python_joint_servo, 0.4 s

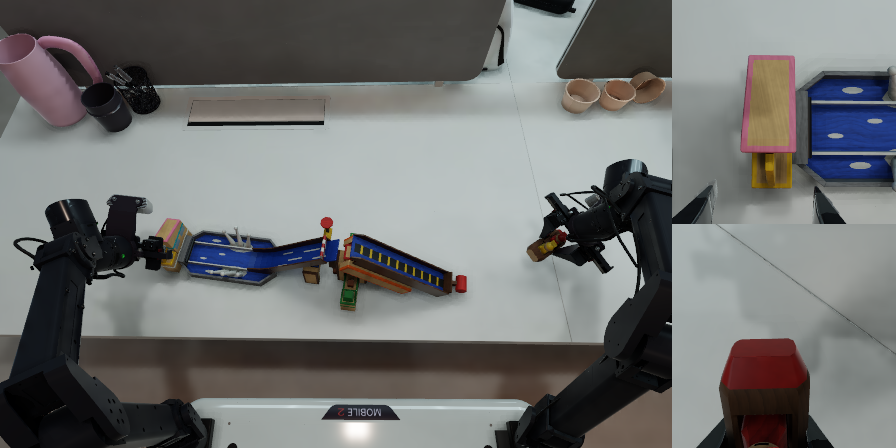R joints -21 105 84 -63 -16 36, 354 -390 82, 14 23 -96, -82 -52 -24, 38. L joints 26 84 62 -41 18 31, 337 413 119, 49 -8 -87, -15 -99 1, 49. Camera 2 7 865, 46 4 -89, 1 -100 -4
right.servo_j([-0.366, 1.838, 1.463, -1.103, -0.279, 0.625])
right.gripper.move(0.038)
left.servo_j([0.462, 1.460, 1.089, -0.721, 0.320, 0.545])
left.gripper.move(0.049)

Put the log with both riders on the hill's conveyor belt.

right.servo_j([-0.301, 1.784, 1.410, -1.070, -0.332, 0.343])
right.gripper.move(0.000)
